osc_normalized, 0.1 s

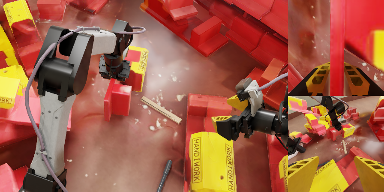R 356 -72 254, 20 89 -40, 94 -29 -17, 80. L 468 302 90, 23 13 -97, 24 -97 -7, 16. Camera -127 -43 934, 54 22 -81, 38 -93 0

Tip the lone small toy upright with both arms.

[-0.001, -0.003, -0.002, -0.002, 0.004, 0.001, -0.70, -0.011, -0.001, -0.026, 0.000, 0.018, 0.000, 1.00]
